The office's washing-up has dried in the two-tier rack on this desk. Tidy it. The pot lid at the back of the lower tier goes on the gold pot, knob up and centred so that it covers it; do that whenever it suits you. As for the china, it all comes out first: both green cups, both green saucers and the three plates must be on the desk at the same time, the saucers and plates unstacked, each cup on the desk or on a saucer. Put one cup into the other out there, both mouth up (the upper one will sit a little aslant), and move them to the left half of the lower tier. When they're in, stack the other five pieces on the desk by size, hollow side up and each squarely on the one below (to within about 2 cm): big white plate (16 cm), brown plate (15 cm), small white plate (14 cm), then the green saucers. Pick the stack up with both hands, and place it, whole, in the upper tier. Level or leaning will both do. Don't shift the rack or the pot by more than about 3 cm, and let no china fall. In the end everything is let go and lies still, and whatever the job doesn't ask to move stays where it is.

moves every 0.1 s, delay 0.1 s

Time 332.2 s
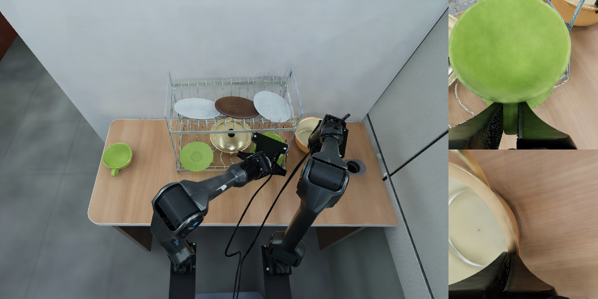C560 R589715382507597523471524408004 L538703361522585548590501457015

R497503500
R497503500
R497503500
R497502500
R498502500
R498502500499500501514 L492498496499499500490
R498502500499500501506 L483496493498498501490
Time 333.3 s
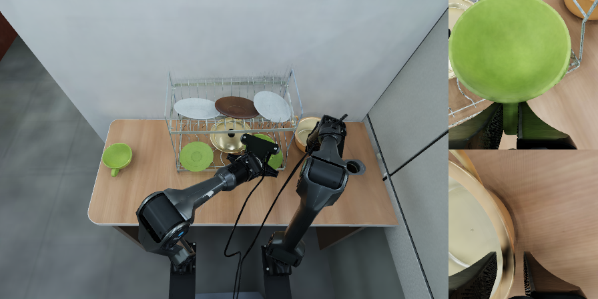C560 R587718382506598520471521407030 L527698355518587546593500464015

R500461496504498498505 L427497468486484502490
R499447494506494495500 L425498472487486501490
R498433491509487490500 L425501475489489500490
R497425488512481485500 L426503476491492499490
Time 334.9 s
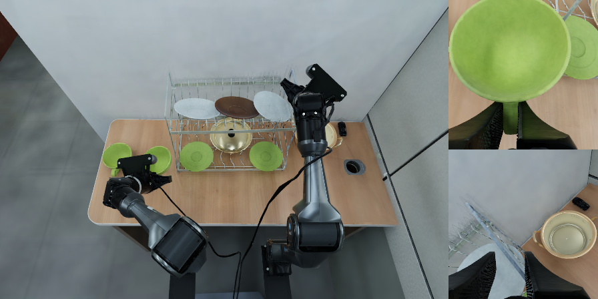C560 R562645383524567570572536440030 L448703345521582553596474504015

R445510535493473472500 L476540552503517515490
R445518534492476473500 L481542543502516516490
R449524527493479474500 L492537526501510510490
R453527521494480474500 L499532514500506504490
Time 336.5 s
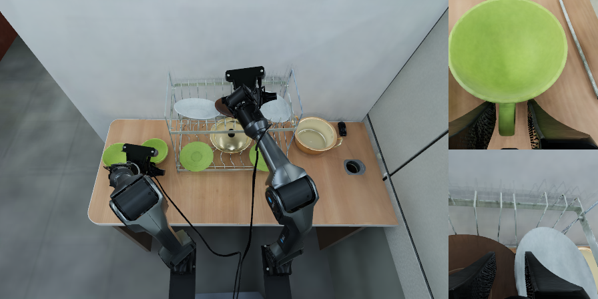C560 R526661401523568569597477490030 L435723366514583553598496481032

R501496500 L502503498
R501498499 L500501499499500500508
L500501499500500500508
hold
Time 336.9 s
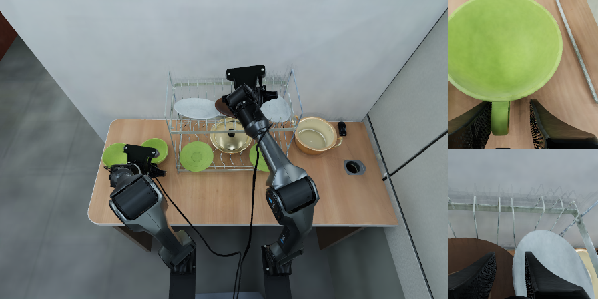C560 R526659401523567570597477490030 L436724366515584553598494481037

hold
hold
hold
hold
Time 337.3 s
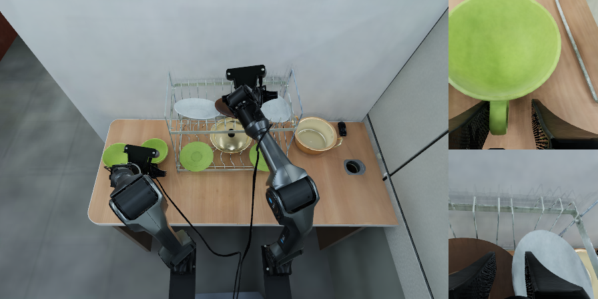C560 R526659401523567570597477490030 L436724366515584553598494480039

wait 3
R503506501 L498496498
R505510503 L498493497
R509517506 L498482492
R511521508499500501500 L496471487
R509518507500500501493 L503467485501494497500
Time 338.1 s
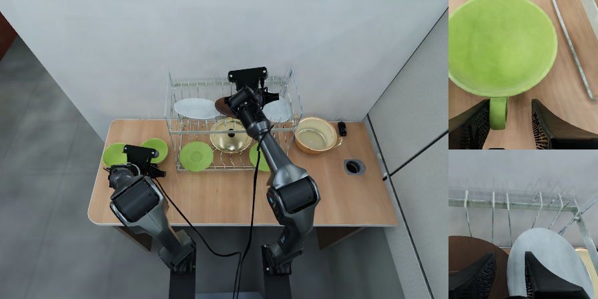C560 R529663402524568570597477490030 L436722364516584553598493480039

R506513506500500501493 L510468485502488494500
R501508504500499501481 L523478486504477487496
R500505503500499501484 L535488487505470482500
R501504502500500500486 L543495489505465479495
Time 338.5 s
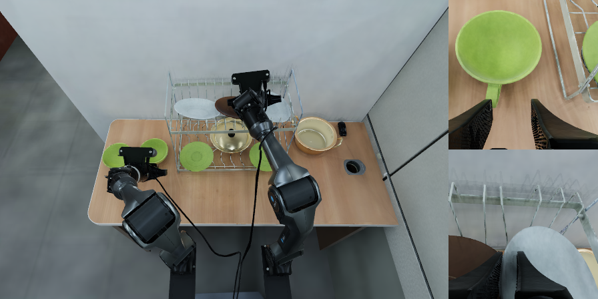C560 R531666403523568570597477490015 L441713359515581557599485496037

R501505502499500501486 L545496492506462479500
R500504501499500501486 L541496493506461478495
R499502502 L538496494507461477500
R497496501 L533495493508462474495
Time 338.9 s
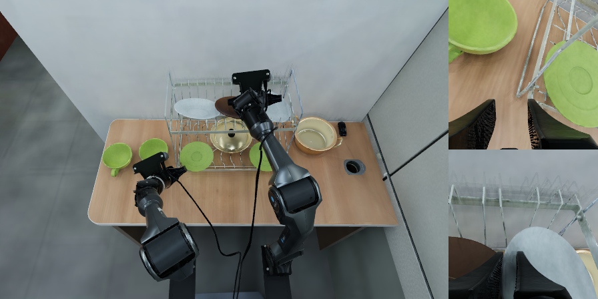C560 R531665403523567571597477490014 L458713355510575565586461532031

R496489501 L530494493509463472500
R494484501498500499490 L529494494508466470500
R491482501498500498489 L528495496508467468500
R489481501497499497491 L525496500506468468500
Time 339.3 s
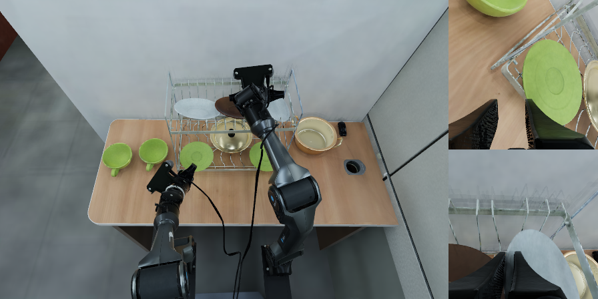C560 R532660403525567570596476488009 L470712352506569572552436557028

R487480501498498497492 L522496504504469469500
R486483501498497498493 L514496506502475476500
R489487500499498498494 L508497506501481482500
R493493499499498498494 L503497505501489491500
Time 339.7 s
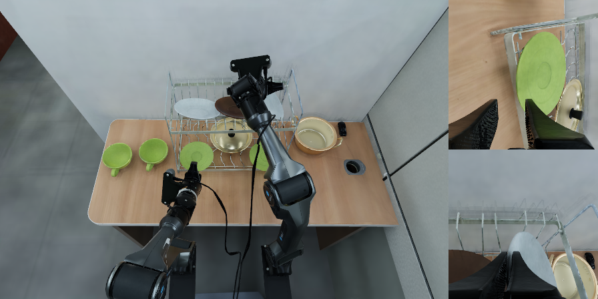C560 R530653404527567569596473488006 L478712352505565576509424565028

R495497499 L501495505502494496500
R496498500 L499495506502498500500
R496497500 L499495505
R495497501 L499494505
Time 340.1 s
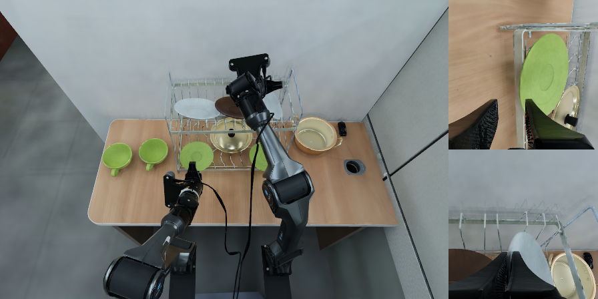C560 R530653404527568568595472489006 L479713352504566575499424566028

R496497500 L499494505503500502500
R497499500 L499496504
L499497503
L500499502
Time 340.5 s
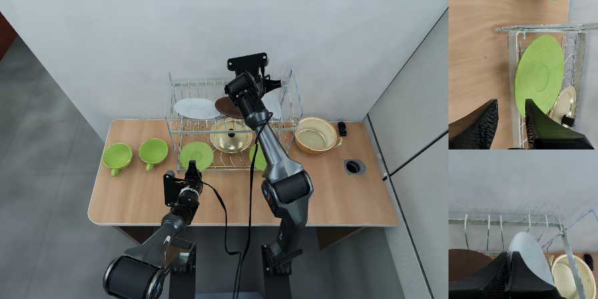C560 R529652404527567569595472490006 L479711353502564577500423564028

hold
hold
hold
hold
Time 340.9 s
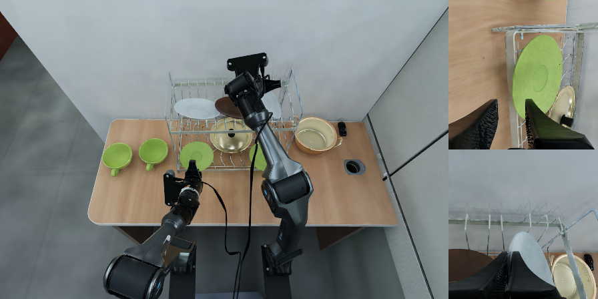C560 R529652404527567569595472490006 L479711354502564577500423564028

hold
R500499500500499499495 L499502501
R499498499501498497495 L498504502500499500500
R496496496501495493495 L496508505501497500500
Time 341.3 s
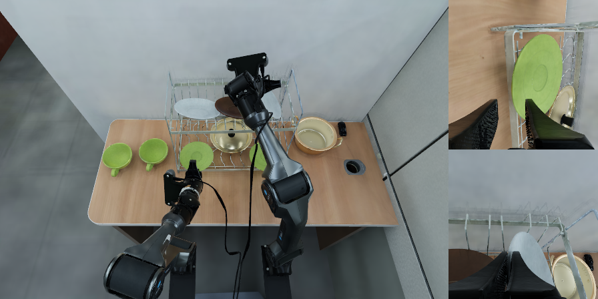C560 R528652404527567569595471491006 L479711354503564577501423564028

R493495494502492489495 L495512508502496500500
R491491489503488485495 L495514512503496500500
R489487486504486483495 L497513514502497499500
R488485481505484481495 L497509512502499499493
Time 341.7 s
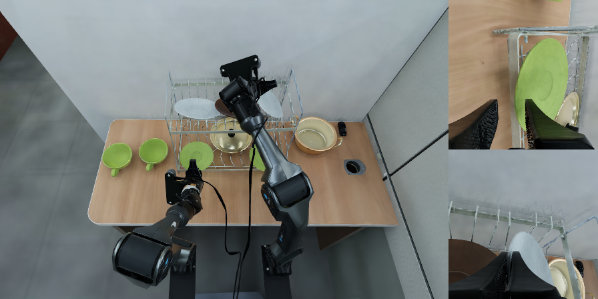C560 R526653402529565570592462498006 L478715357500564577500423564028

R487485478506483480495 L497506510501499499493
R488485474506483479495 L497502507501499500482
R488486471505483479495 L498501503500499500485
R495485470505484477495 L497503499499499500488
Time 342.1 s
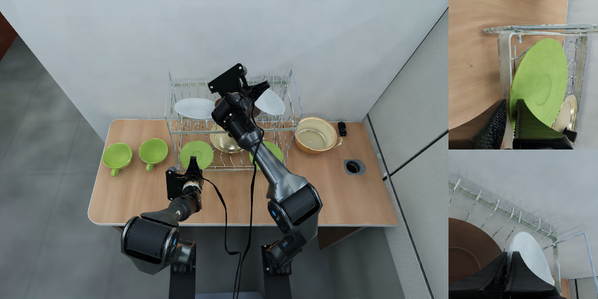C560 R521649394528555579579440514006 L478717361500561579499421561010

R501484471505485475495 L497506497497499500492
R521479482506488472495 L497501496497499500492
R538474491508491470495 L497496495497499500492
R557473500511497477495 L497488494
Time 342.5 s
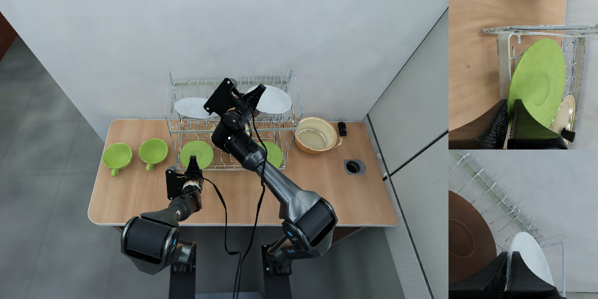C560 R520645386527546585559423523006 L478716361500561579499421561008

R570473504513501485495 L498481492
R576479501514504494495 L499477493
R577483496513505498495 L500476494
R576492489512505500495 L501480496
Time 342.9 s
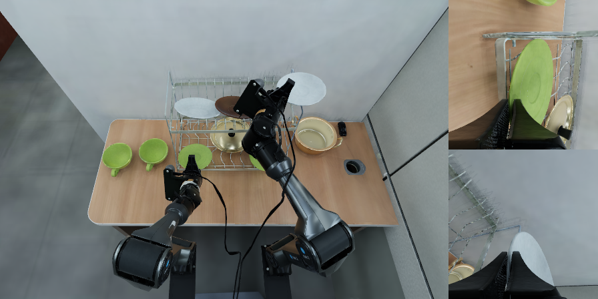C560 R545637386535528589542410511006 L477712359499564577499423564006

R575498484511505501495 L502483498
R570511479509505503495 L503487500
R565520477506505504495 L503490502503501499495
R557534478503504508495 L502491503503501499495
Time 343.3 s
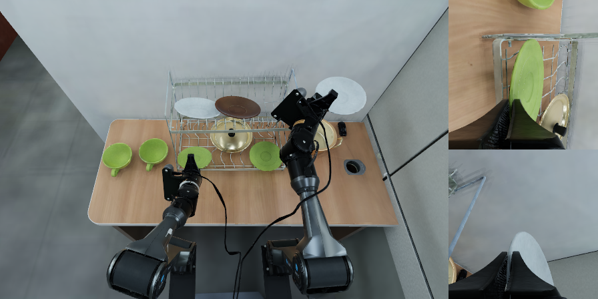C560 R568638381542519589543410499006 L477709358498564577498423564005

R552544481500504511495 L501492503503500499495
R546553484499504515495 L502492502503501500495
R542558486499504518495 L502492502503501499495
R540564486499505521495 L501493502
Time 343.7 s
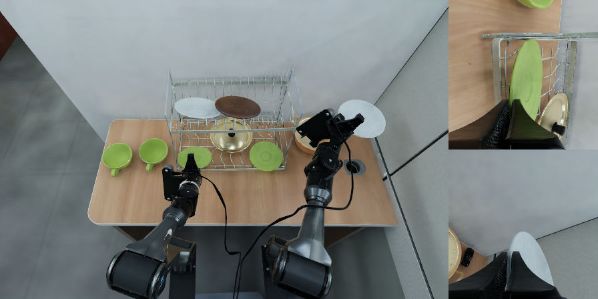C560 R588651374546523586551414496006 L477708358498564577498423564005

R539567485500507523495 L501495502
R539564479502509524495 L501497501
R539560474504511524495
R538556467506512523495
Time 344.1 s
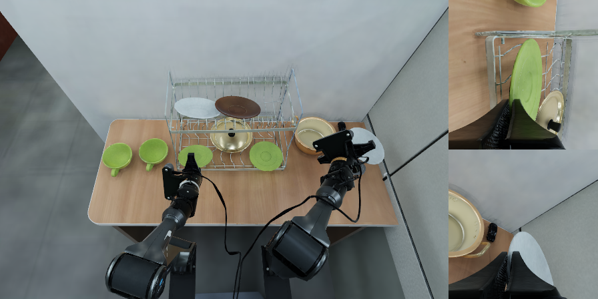C560 R604676367546538580572431492006 L477707358500562578498422562005

R536554463507513522495
R534550458509513520495
R532548456509513519495
R524543463508510514495
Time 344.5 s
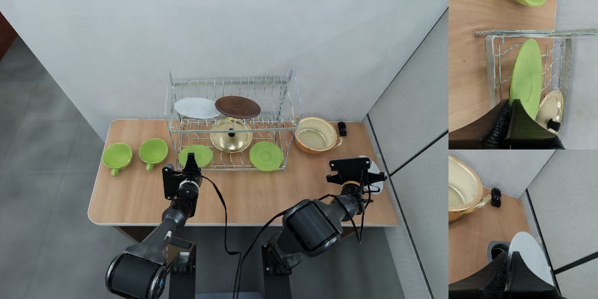C560 R617696353547546575584450478006 L478706358500562578498422562005

R516539471506507510495
R506532485505504505495
R500525494505502502495
R497520499504502500495
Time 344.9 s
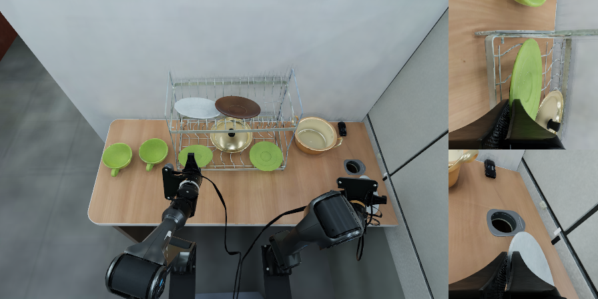C560 R621710344547549574587460472006 L477706358500562578498422562005

R493524499503504502495
R490529498502504505495
R488533497501504507495
R486536496500505509495
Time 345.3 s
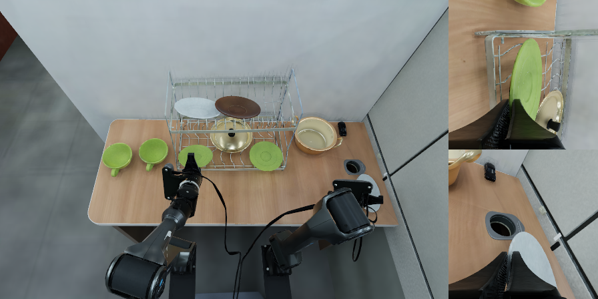C560 R621712346549542576584454471006 L477706358500562578498422562005

R484539495499505510494
R485538493498505511509
R486536491498505512500
R488531490497505513514
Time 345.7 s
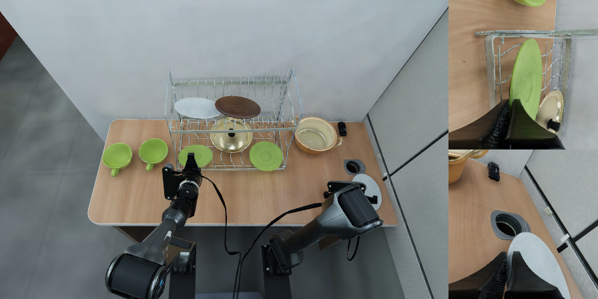C560 R619718347549541577584454471007 L477706358500562578498422562005

R494518491499505509507
R497509493500504505506
R497507494500504504500
R497507495500504504500
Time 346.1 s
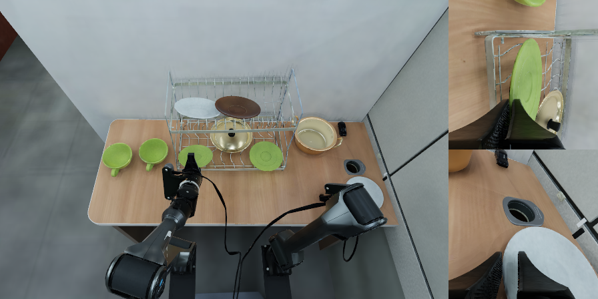C560 R618723346548545575586458471018 L477706358500562578498422562005

R498506494500504504500
R498505496500502503500
R498503498
hold
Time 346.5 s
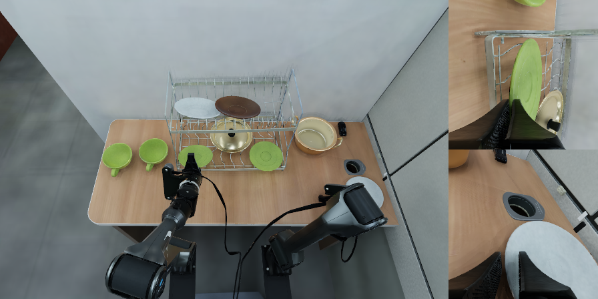C560 R617724345548547574586461469018 L477706358500562578498422562005

hold
hold
hold
R498498501 L501498499501504502495
R496496502 L503496498502509503496
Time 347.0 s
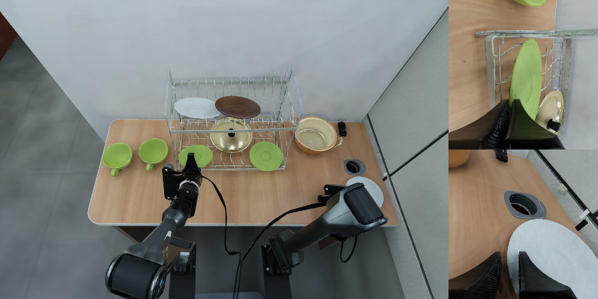C560 R617725345548547574587461468018 L477706358500562578498422562005

R489490504 L511492492503518504495
R484483507501501500500 L518489486502525505495
R474479510504505505505 L521488483500525502495
R481486507503505505505 L513493480494517502495
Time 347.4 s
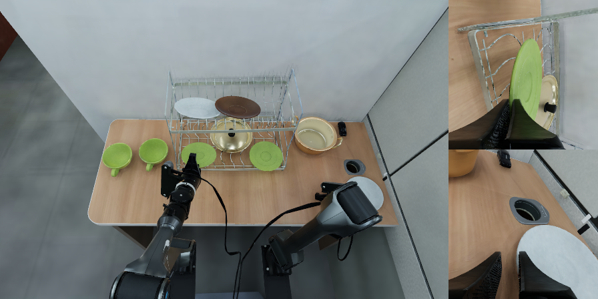C560 R614722346548547574587462468018 L479703357510558581510418557005

R476486508505507509500 L507493473488514503495
R466487511509512517500 L486491465483504504495
R453487515514517525500 L469489458480496505496
R450490515518519531500 L455493456480485504496
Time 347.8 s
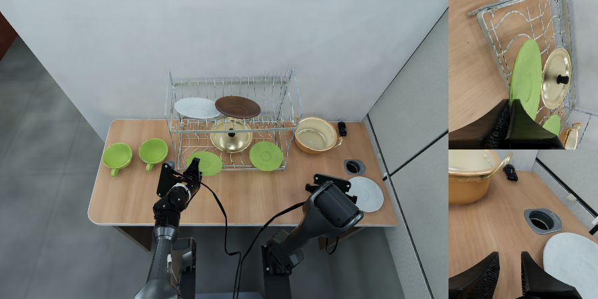C560 R604717350548547574587473460023 L482700349523566571525425561005

R451490514520520533500 L448496456482479503496
R452490511520519534500 L450500467489478499496
R452490508520518534500 L454503478496481497496
R449492503519515536500 L455509488504484497496
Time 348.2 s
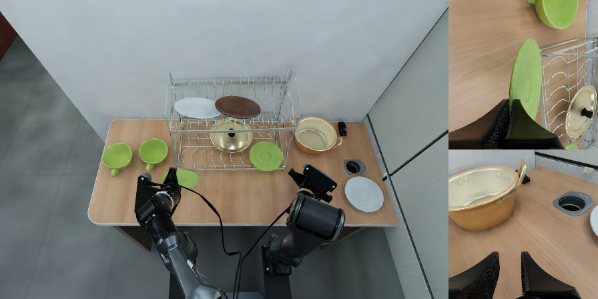C560 R585714356546549574577520439023 L463698333504581559510441580005

R446494500518513538500 L453513494509485496496
R443496498515510539500 L449521494513484495496
R442498496512509540500 L446526493515483496496
R444501494509509541500 L452530496513488498496
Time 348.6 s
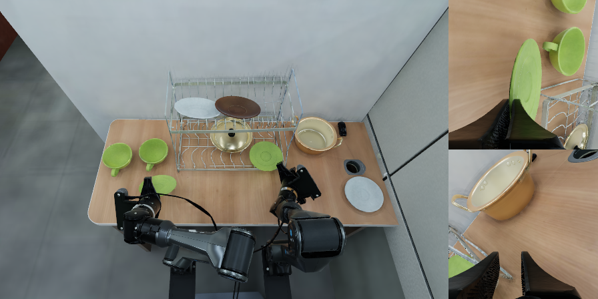C560 R567712357537551578550560437023 L446703329494576564493436576005

R445502493506510542500 L457534498509492500496
R449501495504511541500 L472533500505496501496
R452499497503512539500 L485531500502498501496
R463498499502510529500 L496528499
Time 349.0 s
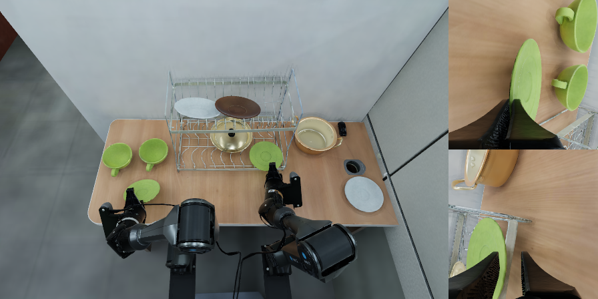C560 R550714354523558578510578439023 L432714327489571569487430570005

R472498501501507521500 L500525498
R483497502501503512500 L502523498502498498496
R489497502501500506500 L504526495500498497496
R492497502500498502500 L506524494499498497514
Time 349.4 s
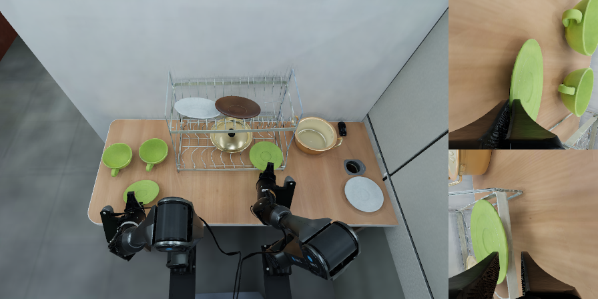C560 R543714354517561577488579440023 L431719328488569572490427568005

R493497503 L507522494497497496500
R494497503 L507516496498498496506
R493497503 L505507500501498496500
R495497502 L505504501501498496500
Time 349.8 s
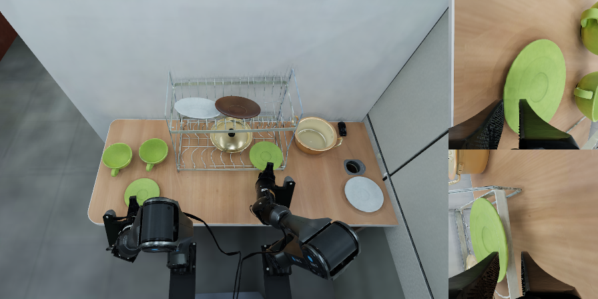C560 R542714354516562577486579440023 L431725326487571570490429570016

R497497502 L506503502501498496500
R498498501 L506503502501498496500
L505503501501497496500
L504503501501498496500
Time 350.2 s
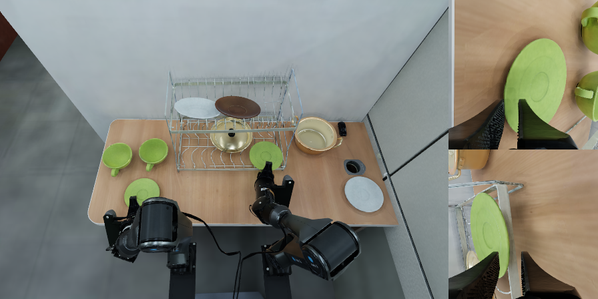C560 R541714354515562577487579439023 L431725326488571570489429570016

L503502501501498497500
L502501501
hold
hold
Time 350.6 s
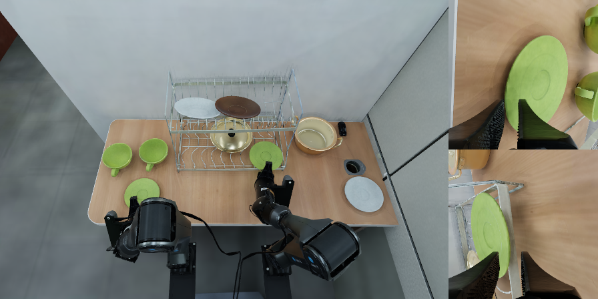C560 R541714354515562577487579440023 L432725326488570570486429569016

hold
hold
R501502503502501500500
R502504505504501499500
R504508510505501499500
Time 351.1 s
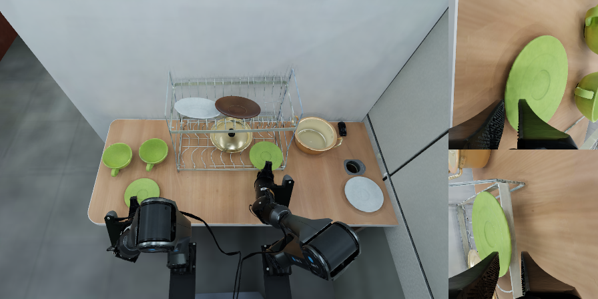C560 R540714355514561578487579441023 L432725326488570570486429569016

R506512512506501498500
R506512514504500499500
R506510514503501499500
R506507510501501499492
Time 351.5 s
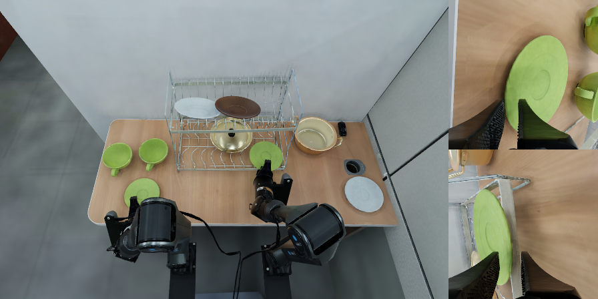C560 R541717359514556581488582445023 L432725326488570570486429569016

R505505506501501499492
R504502504501501500486
R503502502501501500490
R503504500
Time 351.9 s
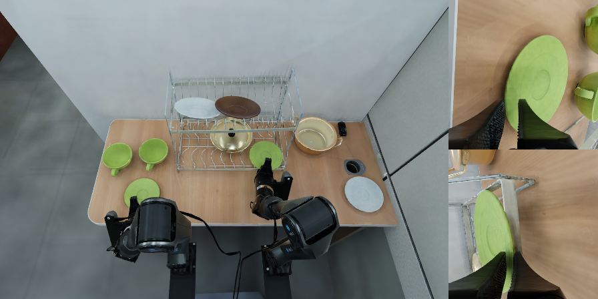C560 R542717362514555582488584447009 L432725326488570570486429569016

R503505499
R503505499
R503504498498501500491
R503504498498501500492
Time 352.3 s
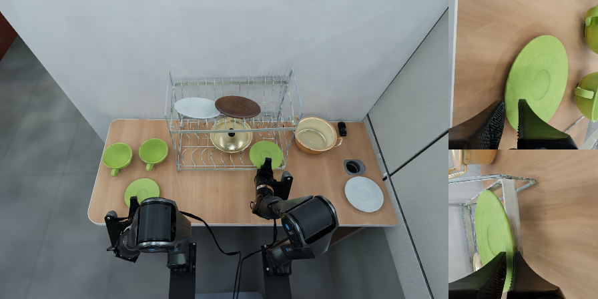C560 R542717362514554583488584447009 L432725326488570570486429569016

R503498497498501500492
R503492496
R501481494
R500472492
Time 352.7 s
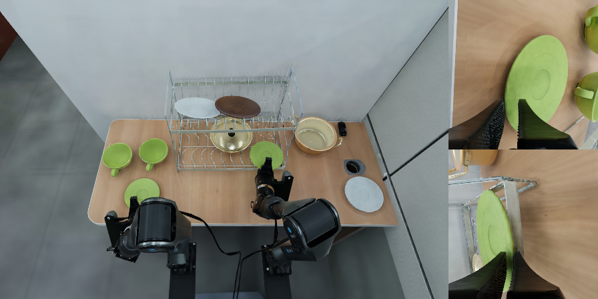C560 R542716361515555582489583446008 L432725326488570570486429569016

R498472493
R496477493500500500494
R496484497501499500494
R497486501503499500494
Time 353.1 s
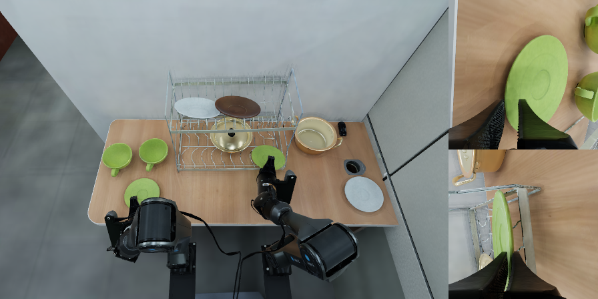C560 R543710358516558580487581443006 L432725326488570570486429569016

R497488503504499500494
R496489504504499501494
R497489504504499501494
R497489504504499501495
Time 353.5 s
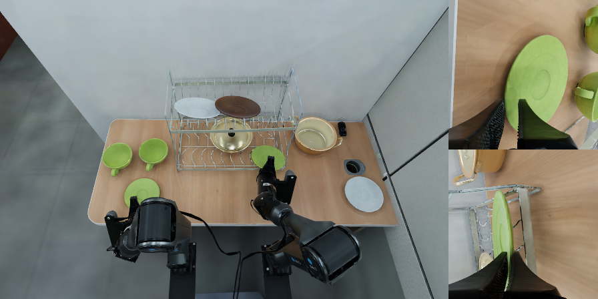C560 R543709358516558580488581443006 L432725326488570570486429569016

R497490503503499500495
R498493502
R500496501
R502499500
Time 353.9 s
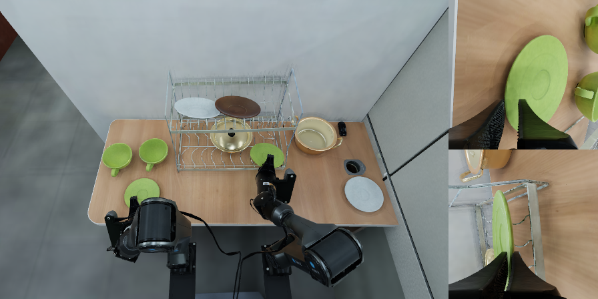C560 R541707359515556581488583445006 L432725326488570570486429569016

hold
hold
hold
hold
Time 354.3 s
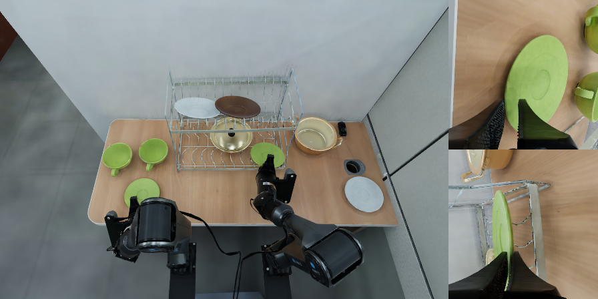C560 R542707359515556582488583446006 L432725326488570570486429569016

hold
R499499499500497502495
R498498498501494505495
R492496491499486508495
R487495484497480511495
R486494475492479509495
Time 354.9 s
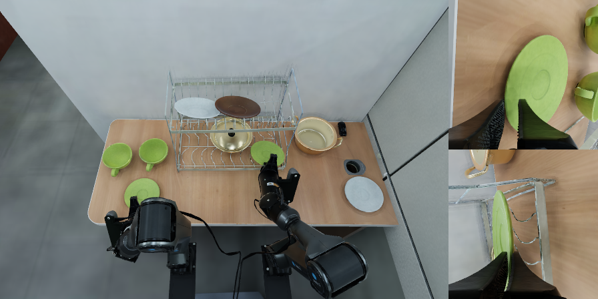C560 R542704358506554584487584447006 L432725326488570570486429569016

R488494468488480507495
R503491464484487500495
R520485464481495495495
R544482467479503490495
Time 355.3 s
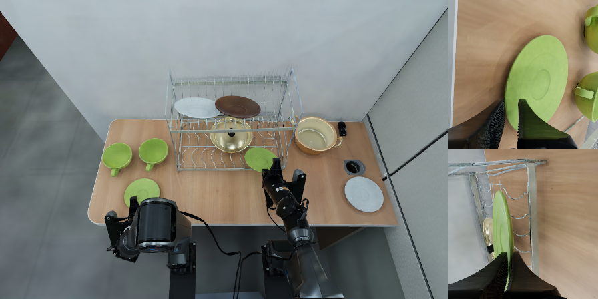C560 R540700349487562577492577437006 L432725326488570570486429569015

R557481470479506487495
R563484478482505491495
R565489485485502496495
R565502492490500504495
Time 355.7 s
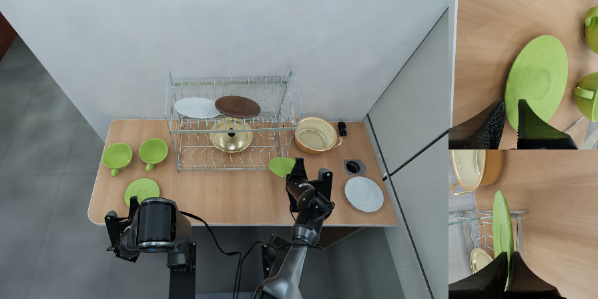C560 R561692341502577564496564423006 L432725326488570570486429569015

R564512497496500512495
R561523500503502516495
R560529502509505518495
R553534513513505511495
